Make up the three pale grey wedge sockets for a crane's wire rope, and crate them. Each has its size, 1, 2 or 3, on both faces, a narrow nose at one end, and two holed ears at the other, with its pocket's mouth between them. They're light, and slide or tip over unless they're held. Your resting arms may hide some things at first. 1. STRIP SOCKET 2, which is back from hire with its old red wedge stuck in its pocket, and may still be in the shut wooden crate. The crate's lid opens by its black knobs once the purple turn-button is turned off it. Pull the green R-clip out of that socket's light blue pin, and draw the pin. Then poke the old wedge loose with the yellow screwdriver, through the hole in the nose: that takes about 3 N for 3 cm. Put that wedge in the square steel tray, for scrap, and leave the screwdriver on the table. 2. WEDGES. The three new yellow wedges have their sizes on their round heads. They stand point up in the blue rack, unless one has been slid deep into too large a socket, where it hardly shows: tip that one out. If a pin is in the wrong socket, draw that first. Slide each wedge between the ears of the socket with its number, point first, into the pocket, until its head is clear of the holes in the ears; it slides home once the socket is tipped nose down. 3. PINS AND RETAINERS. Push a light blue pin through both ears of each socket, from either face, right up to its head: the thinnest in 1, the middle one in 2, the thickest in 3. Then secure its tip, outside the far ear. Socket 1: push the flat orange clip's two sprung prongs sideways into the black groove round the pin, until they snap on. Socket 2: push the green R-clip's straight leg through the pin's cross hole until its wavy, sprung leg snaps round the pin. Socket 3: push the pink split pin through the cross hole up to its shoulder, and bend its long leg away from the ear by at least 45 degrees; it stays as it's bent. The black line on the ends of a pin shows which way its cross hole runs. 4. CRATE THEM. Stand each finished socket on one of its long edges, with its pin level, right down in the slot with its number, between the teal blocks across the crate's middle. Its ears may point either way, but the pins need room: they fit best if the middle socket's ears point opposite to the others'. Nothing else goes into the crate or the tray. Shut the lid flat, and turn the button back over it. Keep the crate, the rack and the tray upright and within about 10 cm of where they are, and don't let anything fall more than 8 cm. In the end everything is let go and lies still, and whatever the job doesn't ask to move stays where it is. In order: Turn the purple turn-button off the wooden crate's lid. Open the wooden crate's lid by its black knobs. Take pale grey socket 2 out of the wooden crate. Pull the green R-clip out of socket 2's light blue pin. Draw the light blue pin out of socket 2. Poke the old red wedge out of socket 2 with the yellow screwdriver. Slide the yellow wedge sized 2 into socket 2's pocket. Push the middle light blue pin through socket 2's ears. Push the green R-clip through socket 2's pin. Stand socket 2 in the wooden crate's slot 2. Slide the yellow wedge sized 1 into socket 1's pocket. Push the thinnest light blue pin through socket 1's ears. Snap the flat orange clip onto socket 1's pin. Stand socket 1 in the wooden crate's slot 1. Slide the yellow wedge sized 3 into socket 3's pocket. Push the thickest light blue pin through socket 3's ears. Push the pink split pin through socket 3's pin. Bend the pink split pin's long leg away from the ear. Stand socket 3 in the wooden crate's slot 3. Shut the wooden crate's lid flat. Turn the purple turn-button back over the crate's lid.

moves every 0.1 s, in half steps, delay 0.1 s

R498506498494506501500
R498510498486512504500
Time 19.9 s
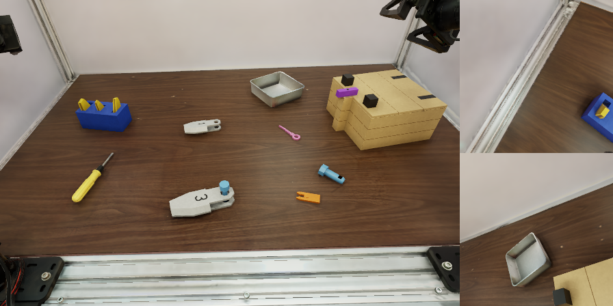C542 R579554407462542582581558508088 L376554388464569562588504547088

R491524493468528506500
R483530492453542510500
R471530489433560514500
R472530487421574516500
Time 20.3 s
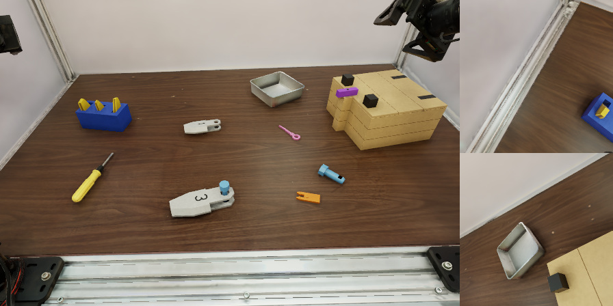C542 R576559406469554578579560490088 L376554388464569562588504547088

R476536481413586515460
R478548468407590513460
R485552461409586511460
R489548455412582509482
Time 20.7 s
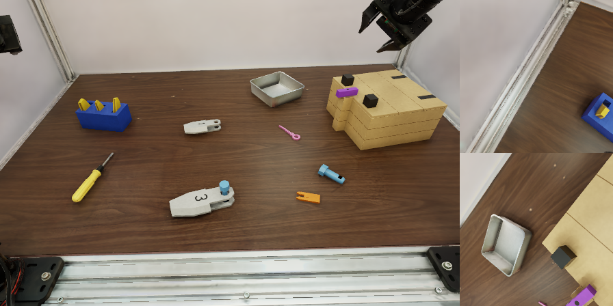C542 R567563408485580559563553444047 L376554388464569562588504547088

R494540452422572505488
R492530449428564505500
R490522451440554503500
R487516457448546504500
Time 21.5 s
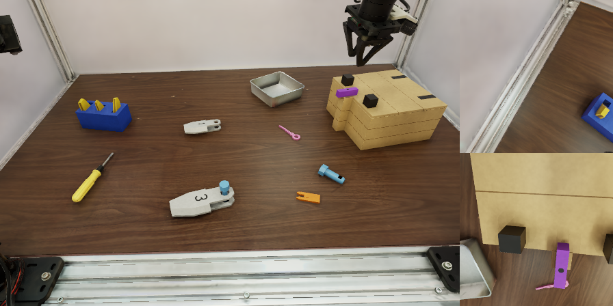C542 R563572406496599515520515403032 L376554388464569562588504547088

R497492476490502499500
R496492482492500499500
R496494484494500499500
R496494486
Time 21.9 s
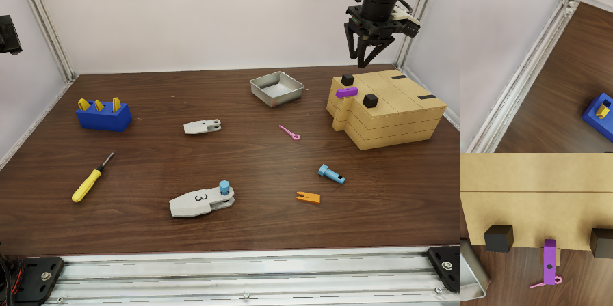C542 R563572404496599511518512402032 L376554388464569562588504547088

R497498488
R499498494
hold
hold
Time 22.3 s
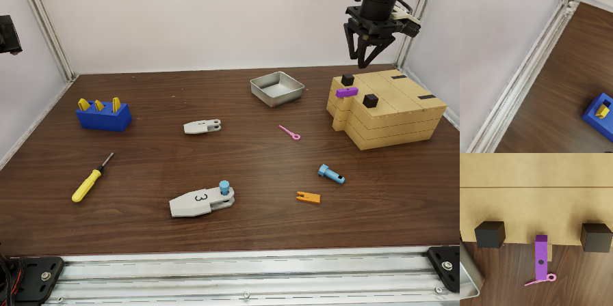C542 R562571402497600509518509402032 L376554388464569562588504547088

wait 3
R500512504498500498500
R500522504
R497548504492500497500
R492572503487498495500
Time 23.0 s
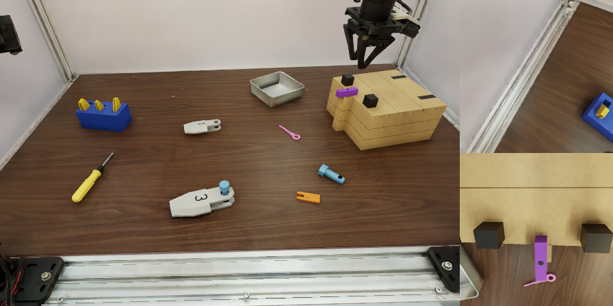C542 R562572402497600508518508402032 L376554388464569562588504547088

R492594501483498494500
R488604499483498494500
R490586501492498497500
R492562503
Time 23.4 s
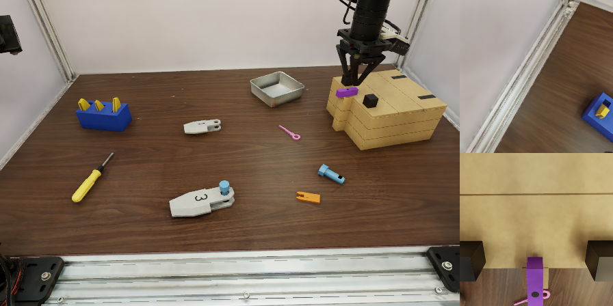C542 R562584402500600500519500402032 L376554388464569562588504547088

R494538503
R495522505
R496514502
R498510500
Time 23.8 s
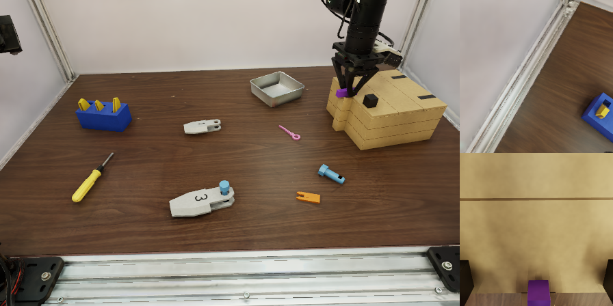C542 R561589403500600500519500402032 L376554388464569562588504547088

R500508496
R499508494
R499508494
R499506494
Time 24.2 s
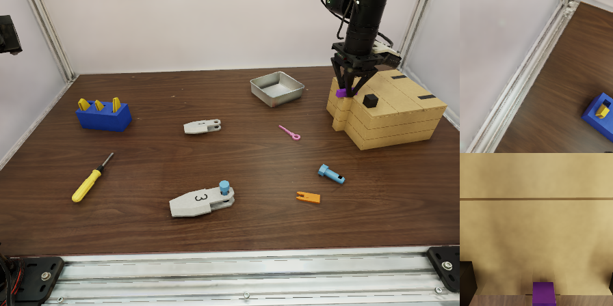C542 R561590403500600500519500402032 L376554388464569562588504547088

hold
R500496500
R500494500
R500492500
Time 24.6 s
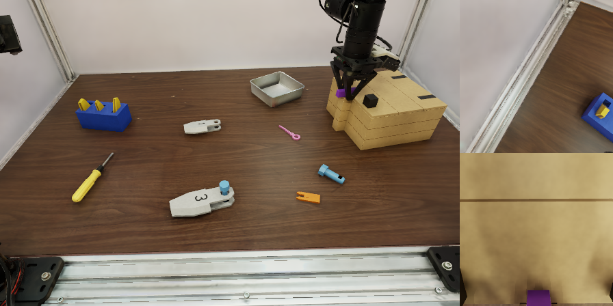C542 R561592402500600499519499402032 L376554388464569562588504547088

R500492500
R500492500
R500492500
R502492500
R504492502
R504494502
R504496500
R504500500
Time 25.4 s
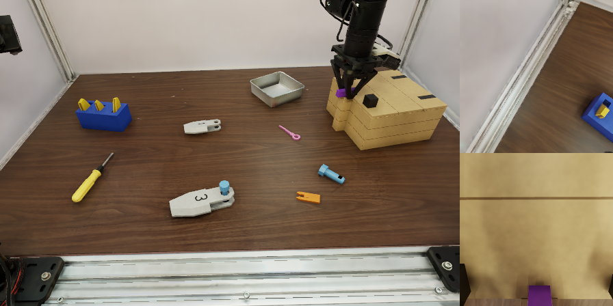C542 R561591402500600500519500402032 L376554388464569562588504547088

R504500502
R504500500
R504500500
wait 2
R504500500498500498495
R502500500498500498495
R502500500498500498492
R502500500498500498492
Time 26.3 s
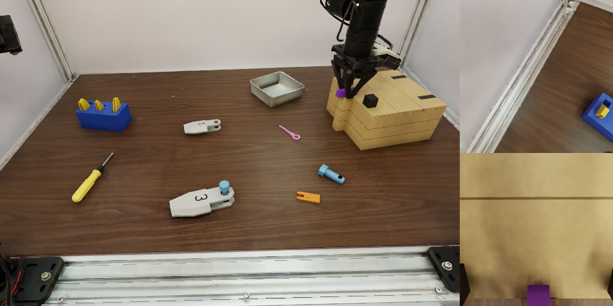C542 R561591402500600500519500402027 L376554388464569562588504547088

R500500502500500500492
R500500504500500500492
R498500504500500500492
R498500504500500500492
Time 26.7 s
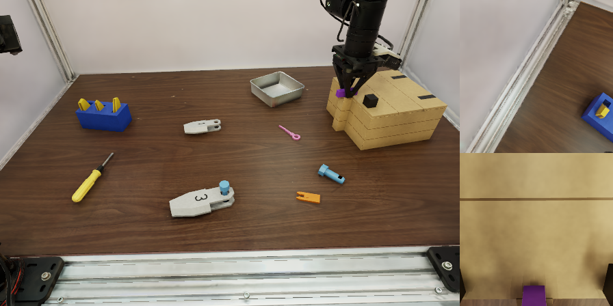C542 R561591402500600499519499402016 L376554388464569562588504547088

R500502502500500500494
R500504500498500500495
R500504500498500500495
R500504500498500500495
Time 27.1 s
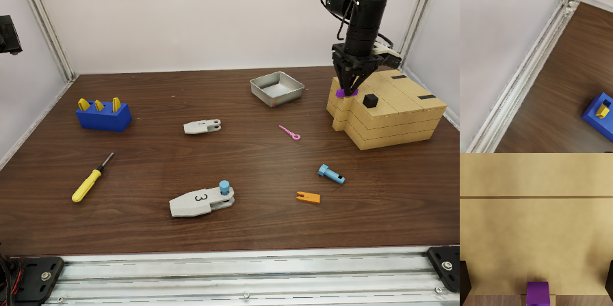C542 R561590402500600500519500402012 L376554388464569562588504547088

R500504500500500500506
R500504500
R500504500
R500504502500490498500
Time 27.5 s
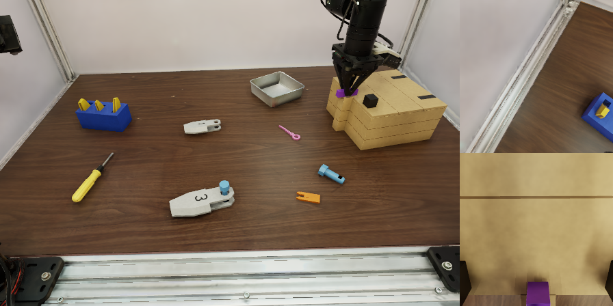C542 R561590402500600500519500402012 L376554388464569562588504547088

R500504502500480500500
R500504500500454500500
R500504502500432498500
R500504502500410498500
R500504502500396498500
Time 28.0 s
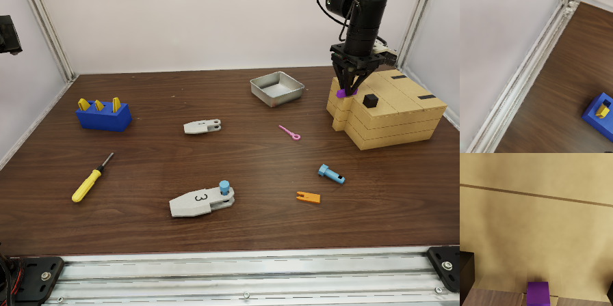C542 R561590402500600500537500407012 L376554388464569562588504547088

R500504502500388500500
R500504502500384500500
R500504502500380500500
R500504502500380500500
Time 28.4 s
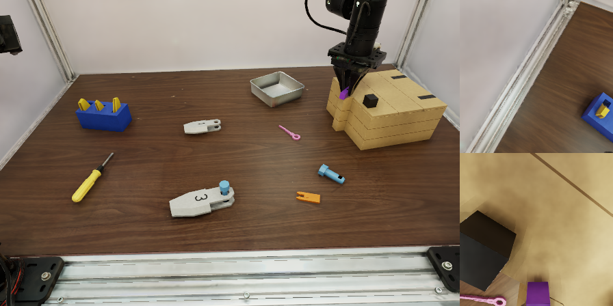C542 R561590402500600500577500436012 L376554388464569562588504547088

R500504504502380500500
R498504504502382500500
R498504504502394500500
R498504504502406500500
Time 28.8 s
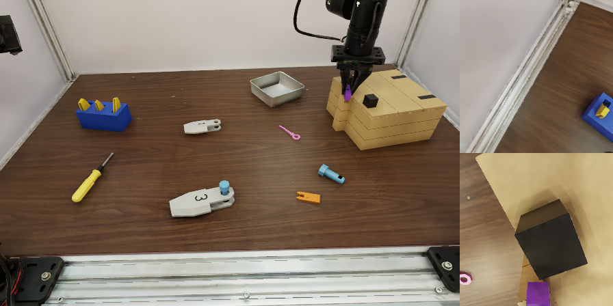C542 R561590401500600499599500484012 L376554388464569562588504547088

R498504504502434500500
R498504504502458500500
R497504504502476502500
R497504504502486502500
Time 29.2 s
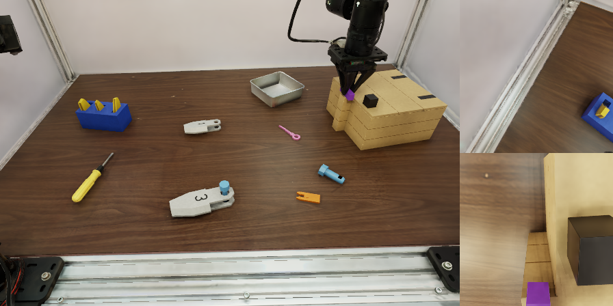C542 R561590401500600499599500514012 L376554388464569562588504547088

R497504504502492502500
R497504504
R498504504
R498504502
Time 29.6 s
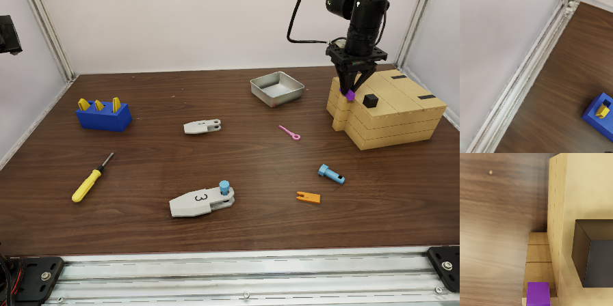C542 R561590401500600500598500520012 L376554388464569562588504547088

R498504502
R500504502
R500504502
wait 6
R500504502500502500518
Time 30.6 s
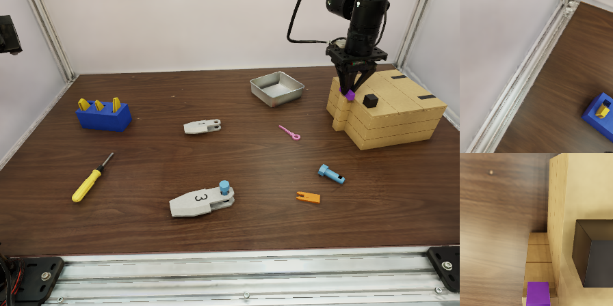C542 R561590401500600500598500520012 L376554388464569562588504547088

R500504502500502500518
R500502500500500498514
R502496496
R501496494
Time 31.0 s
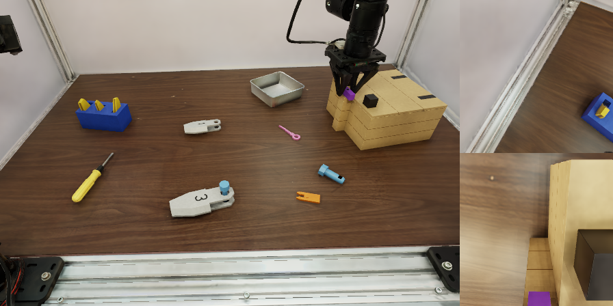C542 R561591402500600501598500520029 L376554388464569562588504547088

R501496494
R502492496
R502488498
R502472498500502500500
R500456500502500502500
R496442502516498502512
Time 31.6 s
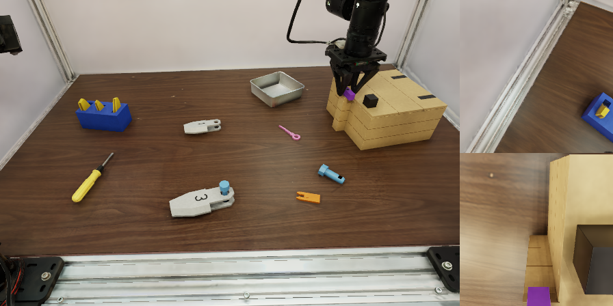C542 R561590402500600501598500520029 L376554388464569562588504547088

R495434505527496505512
R500432496545496509508
R505422493564494510500
R507422487580494514500
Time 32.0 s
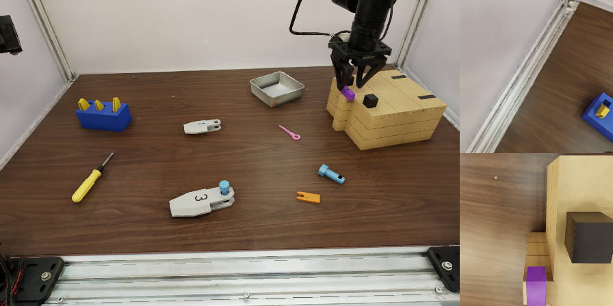C542 R562586400498600507598500520041 L376554388464569562588504547088

R502422496590492515500
R503438496595494517500
R506446497595496519500
R508454497591498519500
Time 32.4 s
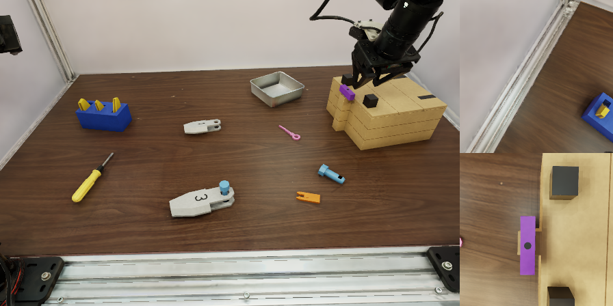C542 R566580391492592539598499522041 L376554388464569562588504547088

R508452497589498519500
R506454499583498518500
R508458497579500517500
R507462495572500515500
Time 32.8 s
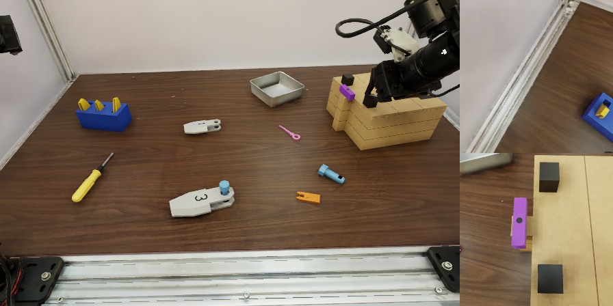C542 R570582384486573566598500521041 L376554388464569562588504547088

R509466491568502516500
R509468491562502513500
R509468493554502512500
R504464502543500509500
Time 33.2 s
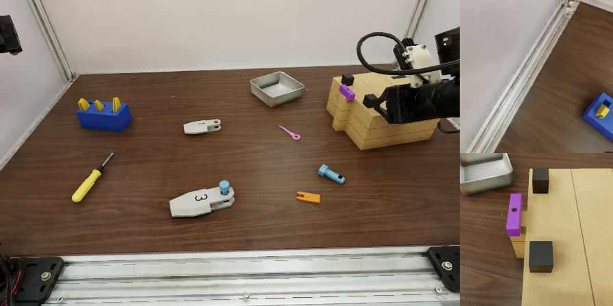C542 R572584378483555582598501520041 L376554388464569562588504547088

R501462508535500508500
R495462513529500505500
R495466513522500501500
R497468510518500500500
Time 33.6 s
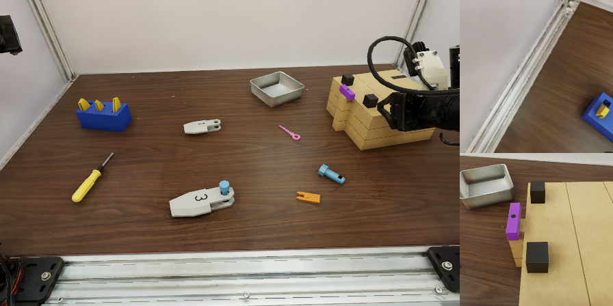C542 R573583378481546587598502520041 L376554388464569562588504547088

R497470508516500500500
R495472509514498500500
R497476506514498500500
R497484504510500501500
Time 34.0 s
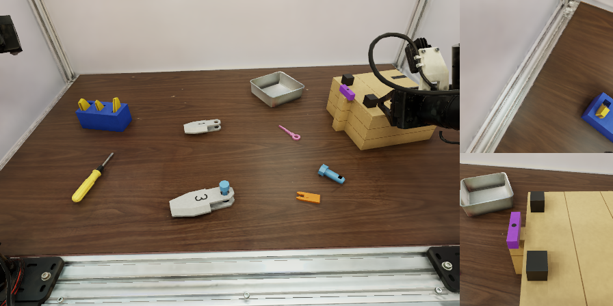C542 R573581378481542589598501520041 L376554388464569562588504547088

R498492502
R498496502
hold
hold
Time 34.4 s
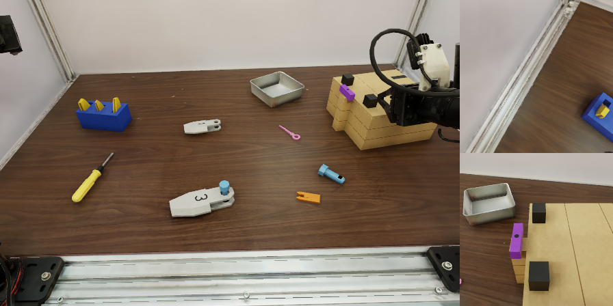C542 R572579379481538591598501520041 L376554388464569562588504547088

R502504500
R502506500
R502504500
R502504500
R502504500
R502504500
R500504498
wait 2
R499506508
R496508519502500502500
R493518539
R487522556506498503500
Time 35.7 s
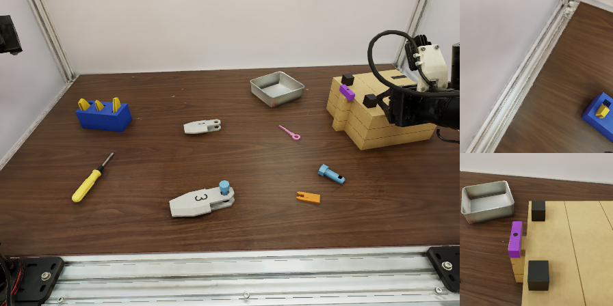C542 R572581380482539590598500520041 L376554388464569562588504547088

R486526564506498503500
R482522565510496503500
R481498557515496506500
R484490548515496506500
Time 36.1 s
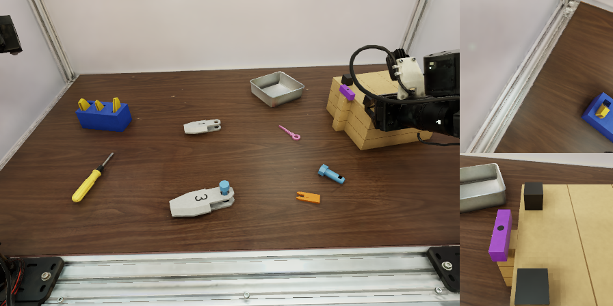C542 R572590388484543589598499518041 L376554388464569562588504547088

R487490530509496505500
R488492520504496503500
R489492511
R491492509
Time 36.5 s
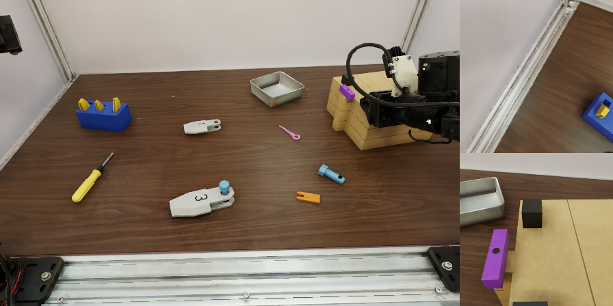C542 R571590392483539591598500518041 L376554388464569562588504547088

R491492507
R493494507
R493492507
R495492507
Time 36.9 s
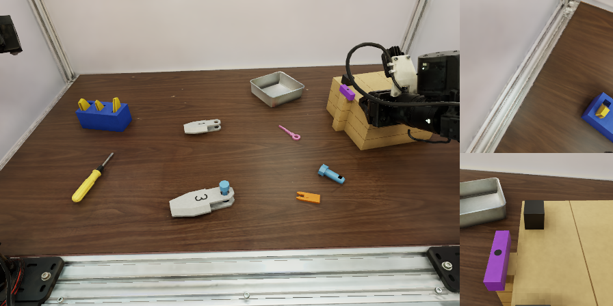C542 R571590393482539590598501519041 L376554388464569562588504547088

R497494504
R500494504
R502494504
R502494502
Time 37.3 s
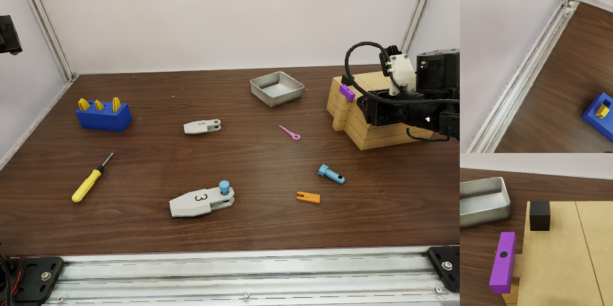C542 R570590393480539590598501521041 L376554388464570562588504547088

R500494502
R500494502
R500496502
R500496502
hold
R502498502502502500494
R504498502502502500494
R504498502502502500488
R502498502502502500488
R502498502502502500488
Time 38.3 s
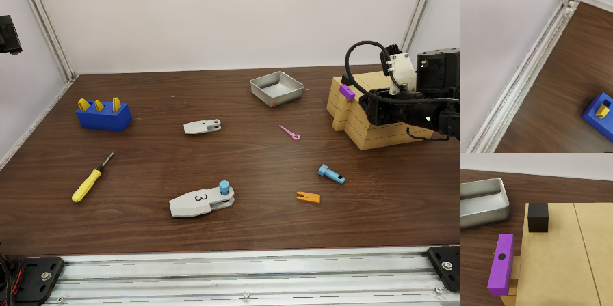C542 R570589393481539590598501520030 L376554388464570562588504547088

R502498502502502500488
R502498502502500500488
R504498502502502500489
R502498502502502500494
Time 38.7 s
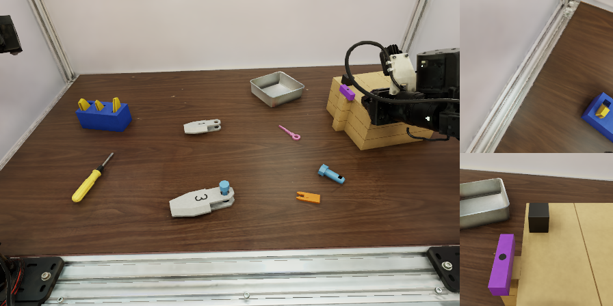C542 R570589393481539590598501520020 L376554388464570562588504547088

R502498500502502500494
R502498502502502500494
R502498502502502500504
R504498502
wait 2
R496498502
R490498503500506500500
